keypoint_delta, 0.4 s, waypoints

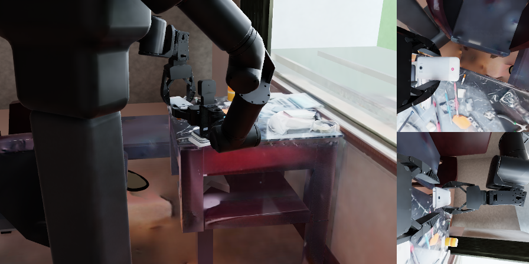R -47 388 1326, -44 -1 90, 90 0 44, 83. L -72 397 1377, 0 100 0, 90 -1 44, 72. Camera 484, 0 34 94, 100 0 0

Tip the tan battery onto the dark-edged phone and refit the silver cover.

R500500502527501513473501487 L500500500489500494511500506
